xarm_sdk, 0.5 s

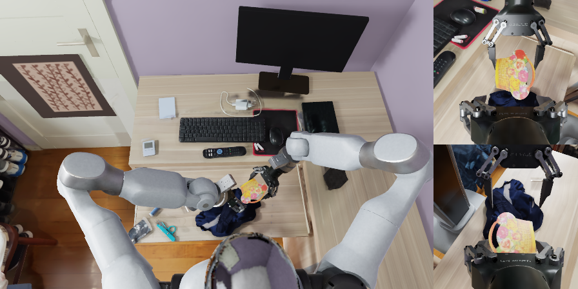R 384 -111 133, -22 47 -85, 89 45 1, 89. L 362 -46 147, 24 -46 -85, -89 -46 -1, 98. Camera -9 42 1314, 46 0 -89, -4 -100 -1
right.set_servo_cartesian([383.7, -110.8, 132.8, 179.0, -31.3, 117.0])
right.set_gripper_position(746)
left.set_servo_cartesian([361.6, -46.4, 146.5, -179.7, -31.6, -62.9])
left.set_gripper_position(818)

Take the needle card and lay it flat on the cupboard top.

right.set_servo_cartesian([363.1, -184.6, 133.6, 178.0, -34.1, 104.7])
right.set_gripper_position(696)
left.set_servo_cartesian([350.2, 22.6, 138.5, -177.5, -28.3, -77.0])
left.set_gripper_position(647)
